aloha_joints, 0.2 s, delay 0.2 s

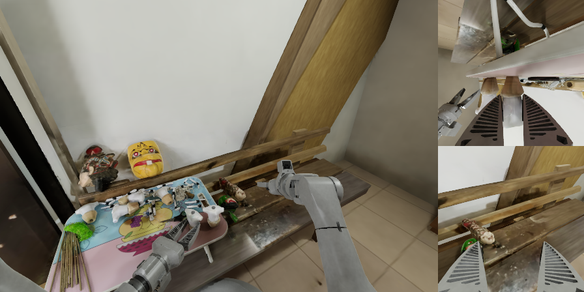R joints -65 1 0 -114 0 -69 -1, 508 -227 65, 76 0 -65, -1 -100 -1, 119. L joints 17 58 138 -103 142 54 -57, 308 125 50, 89 -41 -21, 42 91 -4, 41. Base. Camera -120 23 640, 86 0 -50, 0 -100 0
[0.299, 1.014, 2.404, -1.801, 2.480, 0.941, -0.992, 0.34, -1.140, 0.020, 0.000, -1.991, -0.002, -1.213, -0.016, 0.99, 0.000, 0.000, 0.000]

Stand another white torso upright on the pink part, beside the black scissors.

[0.298, 1.013, 2.404, -1.799, 2.479, 0.941, -0.992, 0.55, -1.140, 0.020, 0.000, -1.991, -0.002, -1.213, -0.016, 0.99, 0.000, 0.000, 0.001]
